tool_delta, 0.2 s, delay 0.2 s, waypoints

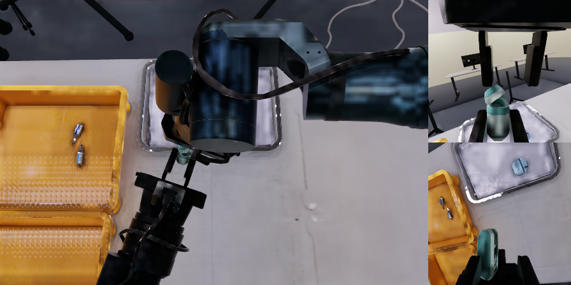R -24 562 243, -15 97 18, 94 20 -29, 40. L -53 607 224, 32 -17 93, 94 19 -29, 22. Camera 860, 0 92 39, 100 0 0

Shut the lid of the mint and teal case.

R500507503500500500500 L500500500500500500478
